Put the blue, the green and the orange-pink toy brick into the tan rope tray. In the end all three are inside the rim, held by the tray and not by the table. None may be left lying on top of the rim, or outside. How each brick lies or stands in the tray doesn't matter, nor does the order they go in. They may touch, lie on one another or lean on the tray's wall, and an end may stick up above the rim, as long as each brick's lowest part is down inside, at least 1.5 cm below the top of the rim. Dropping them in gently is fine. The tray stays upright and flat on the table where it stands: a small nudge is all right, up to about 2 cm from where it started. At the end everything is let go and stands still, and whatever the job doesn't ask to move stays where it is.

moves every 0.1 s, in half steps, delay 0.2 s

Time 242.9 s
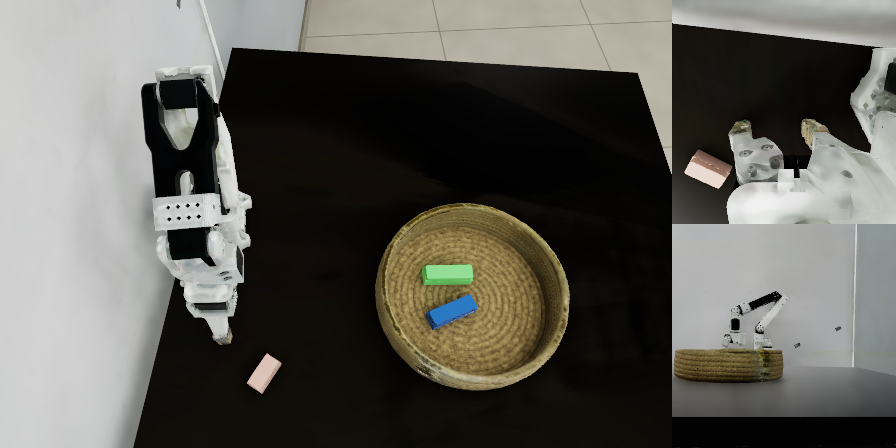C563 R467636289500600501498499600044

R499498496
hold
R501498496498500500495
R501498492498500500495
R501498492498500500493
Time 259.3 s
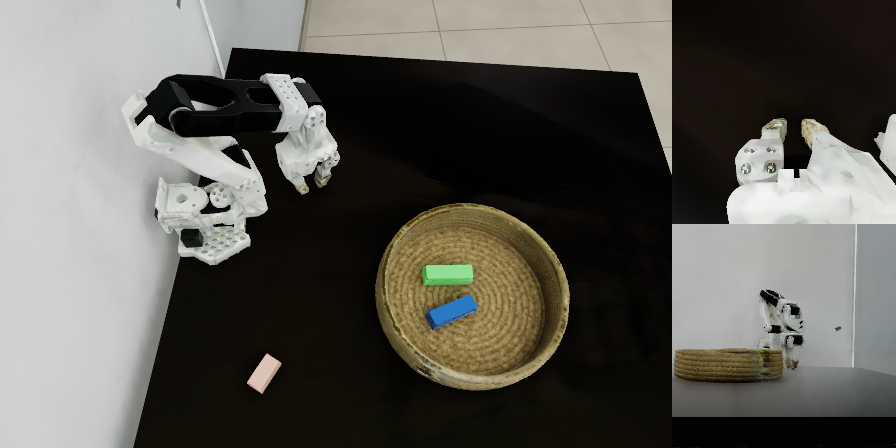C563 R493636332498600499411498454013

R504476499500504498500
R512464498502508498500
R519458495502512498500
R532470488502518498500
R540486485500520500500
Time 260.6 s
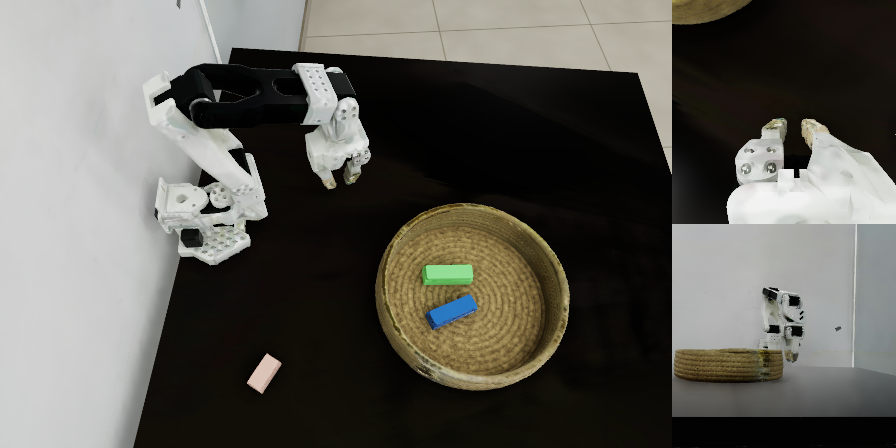C563 R503631330500600500405500469013

R500514498
R499514496
R499512496
R499512496
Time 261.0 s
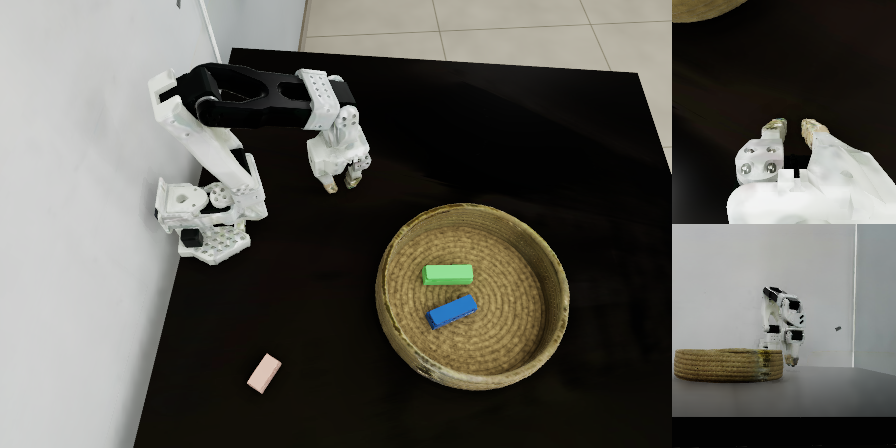C563 R503634330500600500405501469013

R499506496
R497502496
hold
hold
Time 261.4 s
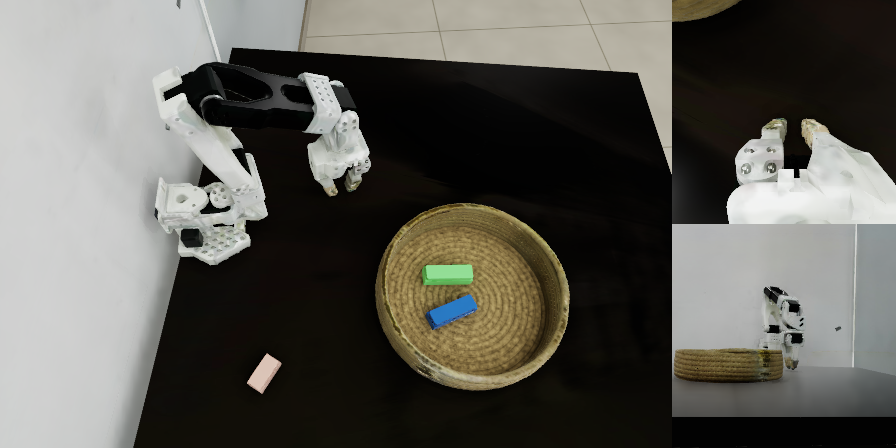C563 R503635330500600500405500469013

hold
hold
hold
hold
hold
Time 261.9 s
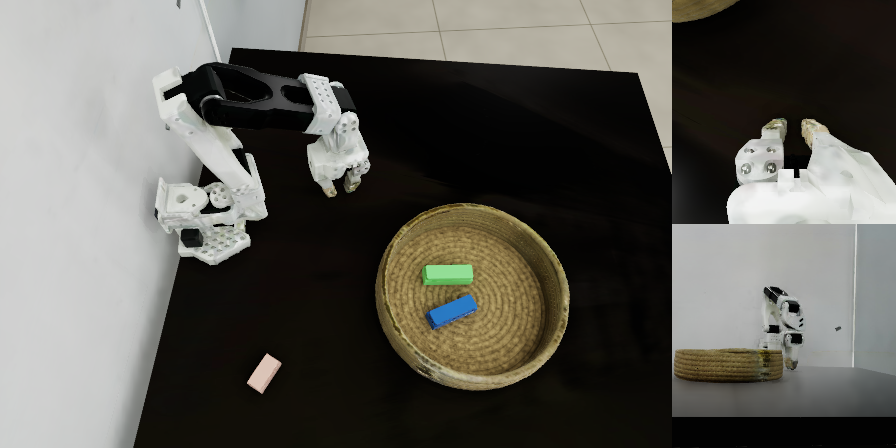C563 R503636330500600500405500470013

R503500491500506500500
R505500483500512500500
R507500470500520500500
R508500464500526500500
R505500460500530500500
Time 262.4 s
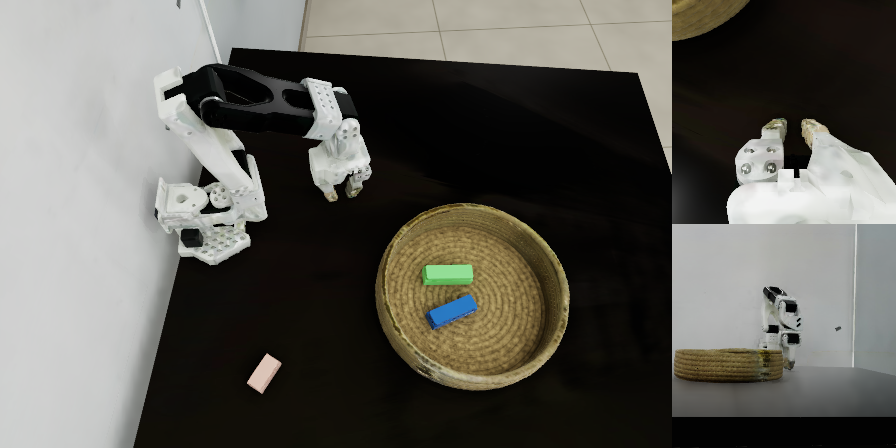C563 R503636327499600500403499477013

R503500461500530500500
R501500459500530500500
R499500460500530500500
R497500460500530500500
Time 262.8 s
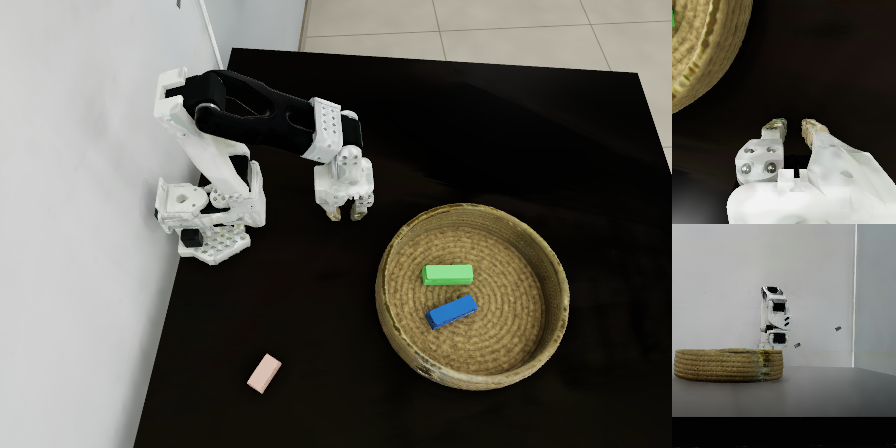C563 R504636320499600500400499495013

R495500462500530500500
R493500461500532500500
R491500461500532500500
R487500462500532500500
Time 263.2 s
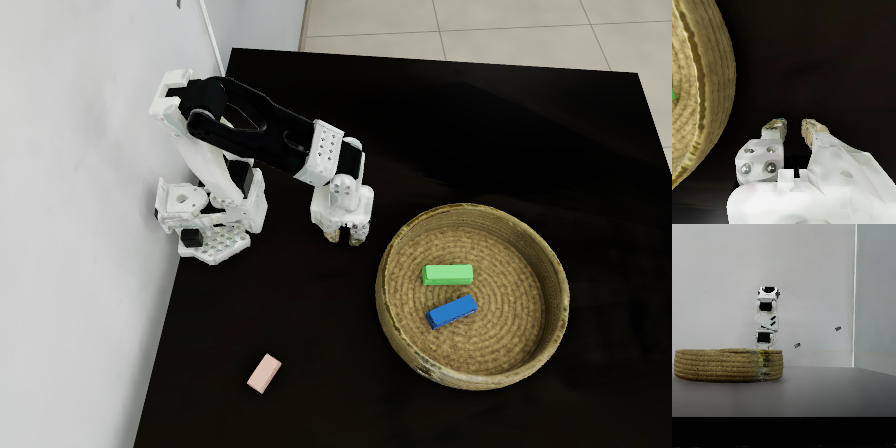C563 R504636311499600500402499518013

R486500464500532498500
R484498464500532498500
R482498465500530500500
R480500465500528500500
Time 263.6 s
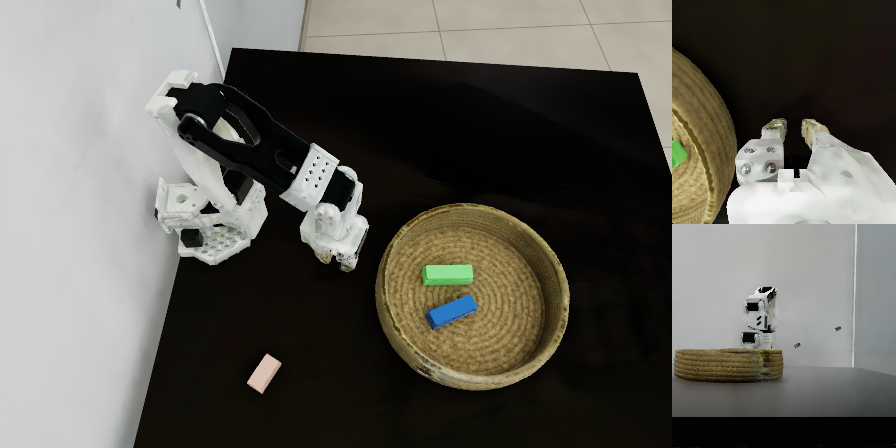C563 R501636302499600500409499542013

R480500465500526500500
R476500468500524500500
R476498468500522498500
R474498470500520500500
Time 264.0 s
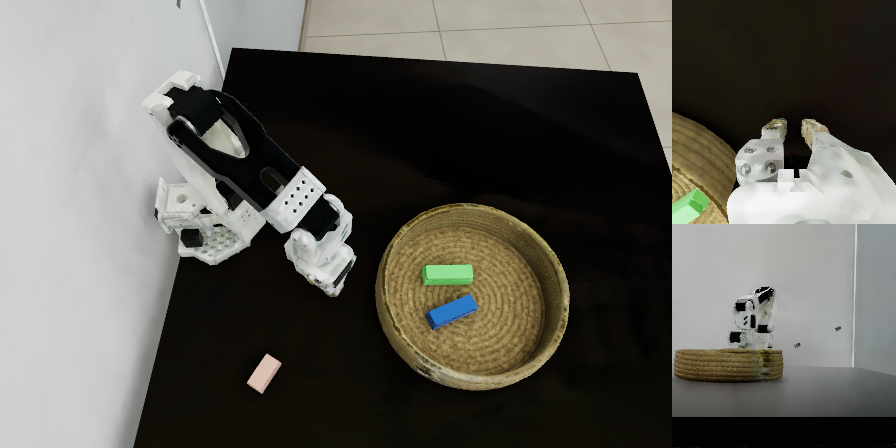C563 R496636294499600500421499561013

R473498472500520500500
R471498473500516500500
R471500473500512500500
R471500473500508500500
